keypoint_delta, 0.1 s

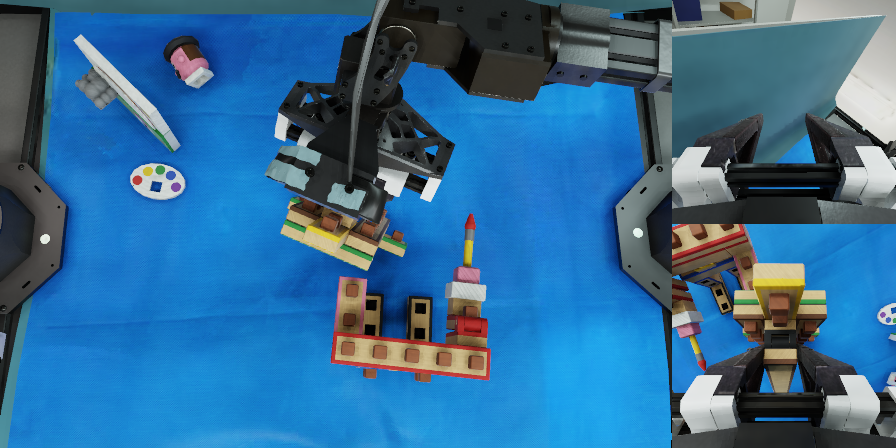R 20 555 166, -14 94 -33, -92 0 40, 31. L -13 350 446, 73 20 66, 69 -25 -68, 47. Camera 770, 1 97 23, 100 -1 0

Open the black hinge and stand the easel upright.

R501496500467499509523498484 L500500500503499497497501503
